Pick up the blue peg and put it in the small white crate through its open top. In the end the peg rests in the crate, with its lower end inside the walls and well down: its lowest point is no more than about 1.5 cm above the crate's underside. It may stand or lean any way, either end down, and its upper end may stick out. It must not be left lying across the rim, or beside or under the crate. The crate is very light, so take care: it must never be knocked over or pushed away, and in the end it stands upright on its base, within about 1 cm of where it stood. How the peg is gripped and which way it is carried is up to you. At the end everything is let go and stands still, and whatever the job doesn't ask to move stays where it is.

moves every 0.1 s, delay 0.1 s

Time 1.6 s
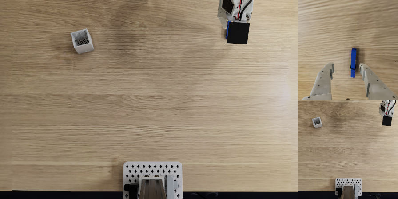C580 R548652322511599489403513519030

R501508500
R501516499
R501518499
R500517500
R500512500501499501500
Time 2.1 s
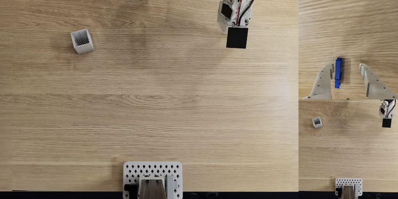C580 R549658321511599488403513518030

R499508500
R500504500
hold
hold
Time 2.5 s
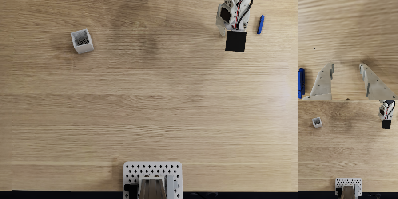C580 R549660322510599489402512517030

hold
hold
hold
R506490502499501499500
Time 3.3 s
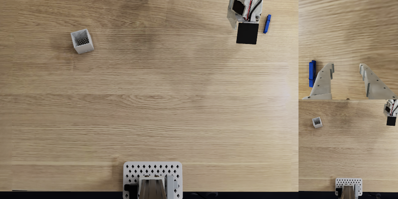C580 R559654324515598488404518521030

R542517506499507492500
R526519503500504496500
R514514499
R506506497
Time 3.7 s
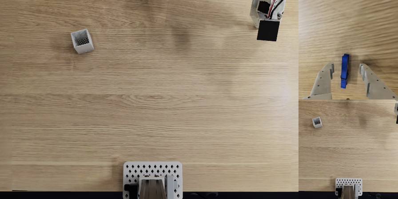C580 R570660326520597487406523526030

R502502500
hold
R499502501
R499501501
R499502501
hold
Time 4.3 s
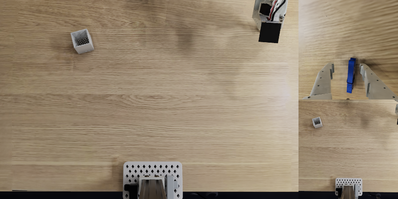C580 R572660325522597486407525526030

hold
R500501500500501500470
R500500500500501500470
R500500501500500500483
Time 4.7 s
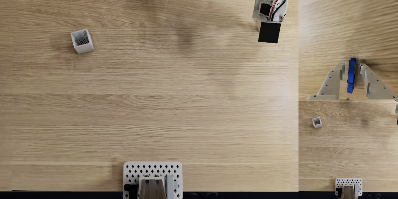C580 R572660325522597486407525527006

R500500500500500500495
R500500500500500500495
R500500500500500500495
R496495498499500499495
R492489497498499498495
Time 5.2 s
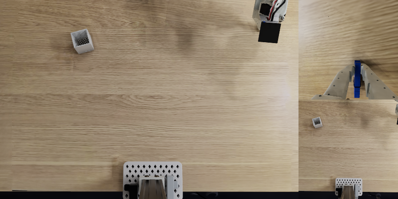C580 R571660325522597486407525527006

R482485493495500496495
R476481489492500494495
R466481485490502494495
R461482484488502494495
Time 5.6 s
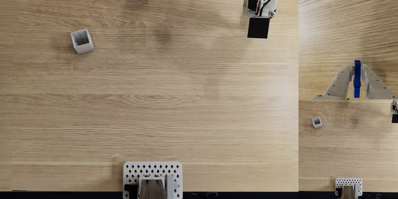C580 R562655323528594478408533523006

R452482483485504494495
R447482483482506494495
R440483484480509497495
R435483485477512500495
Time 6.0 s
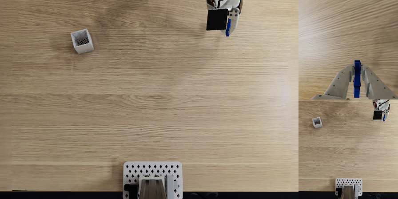C580 R541649317531583454412544520006

R433485487476515503495
R432486489476518507495
R431487492477520511495
R431487495477521515495
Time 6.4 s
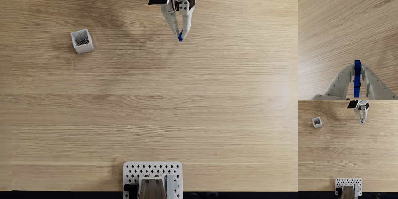C580 R512643312509564424413543526006

R431488498479522519495
R430489501482523522495
R435491504487522523495
R440495507491520523495
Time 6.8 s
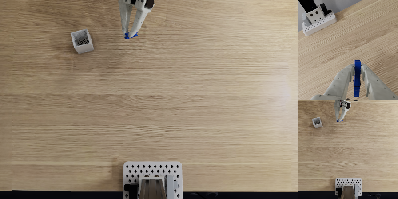C580 R484638311467537413414525543006

R445497508494518523495
R448498509496517522495
R461499507497513517495
R474501505498509512495
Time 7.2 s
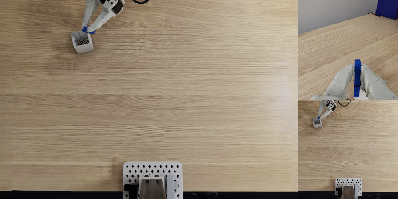C580 R464639314440519422421504561006

R486499503499505507495
R493497502499502503495
R496496501
R496496501
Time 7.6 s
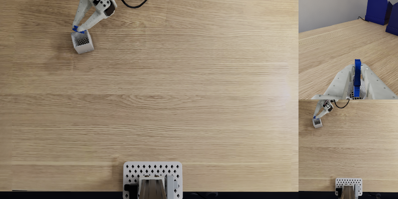C580 R462640315437516424423501564006

R496496501
R496496501
R498497501
R499498500
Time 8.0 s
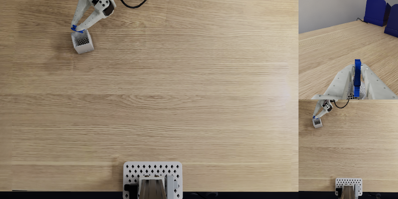C580 R461640315437515424423501564006

hold
R499498500
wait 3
R498505498499500501495
R497510495497500502495
R498521496
R499529498
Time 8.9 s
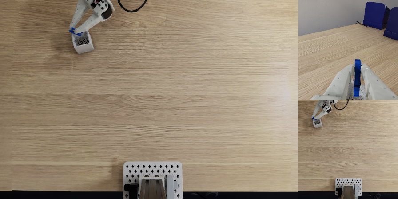C580 R460643314436509424423500564006

R501523500
R501513500
R501505500
hold
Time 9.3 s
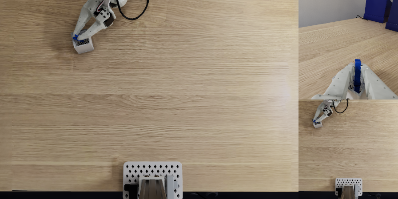C580 R460649314436510424424500564006

hold
hold
R500500500500500500517
R500499500500500500517
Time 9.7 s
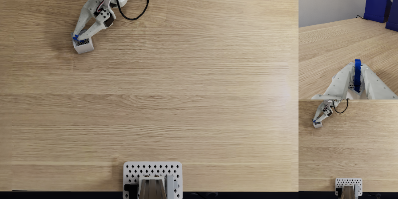C580 R460649314436510424424500564008

R501494501500500500513
R502488502
R510477511
R517469520
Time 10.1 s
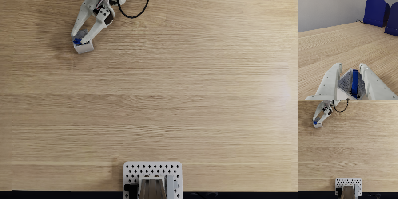C580 R461643315436508424423500564021

R512482513
R504497504
R501503501
hold
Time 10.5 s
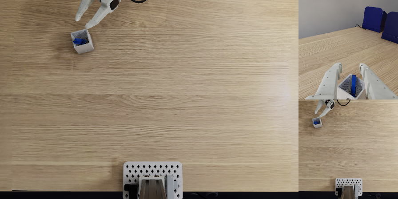C580 R464638318436507424423500564021

hold
hold
hold
hold
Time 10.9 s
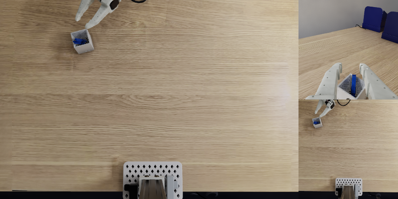C580 R464638318436507424423500564021

hold
hold
hold
hold
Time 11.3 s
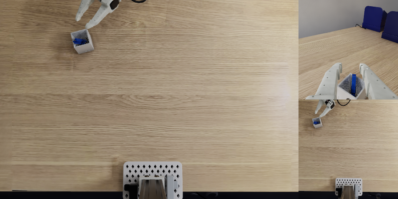C580 R464638319436508424423500564021

hold
hold
hold
hold
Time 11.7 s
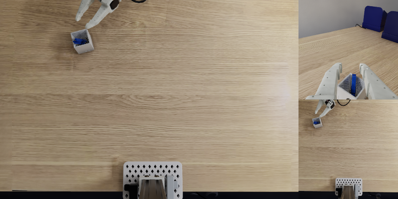C580 R464638319436508424423500564021

done
